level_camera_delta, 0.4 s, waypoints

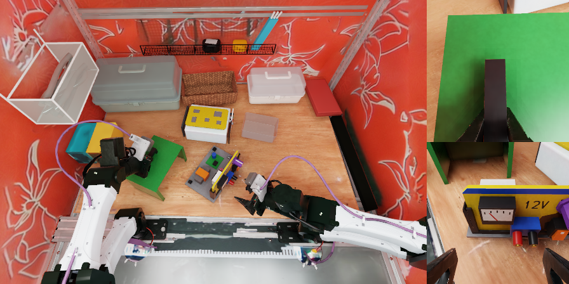R 86 710 230, -75 46 48, 54 0 84, 72. L -254 709 349, 26 76 60, 91 0 -41, 14. Camera 845, -2 86 51, 100 2 0

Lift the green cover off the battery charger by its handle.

R500500500500500500501 L503502504500501498486
